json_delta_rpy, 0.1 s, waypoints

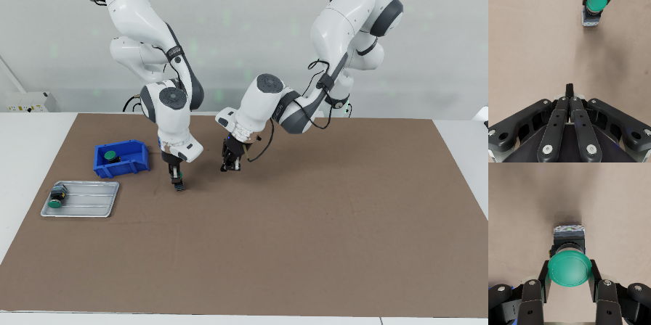R 501 -255 79, 4 -17 -99, 97 23 0, 39. L 508 -78 137, 9 -36 -93, -97 -24 0, 0. Camera 1034 -24 881, -60 1 -80, 0 100 1

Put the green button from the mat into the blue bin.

{"right": {"position": {"x": -0.2, "y": -1.8, "z": 69.2}, "rotation": {"roll": -0.2, "pitch": 0.3, "yaw": 0.1}, "grip": 0.00}, "left": {"position": {"x": 2.2, "y": -2.9, "z": -1.5}, "rotation": {"roll": -0.1, "pitch": 0.0, "yaw": -0.2}}}
